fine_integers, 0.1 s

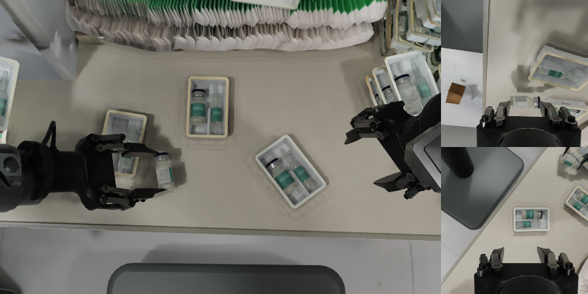R 412 -170 136, 5 17 -98, 80 59 14, 60. L 412 94 47, 14 -68 -72, 98 20 0, 52. Camera 288 -3 714, 23 1 -97, 1 -100 -1
41156,-17023,13583,-13880,-27735,-2689,5984,41223,9429,4727,15659,19173,-6362,5151

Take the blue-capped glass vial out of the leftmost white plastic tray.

41186,-17016,13574,-13892,-27723,-2695,5982,41339,9578,3584,15621,19103,-6427,4094
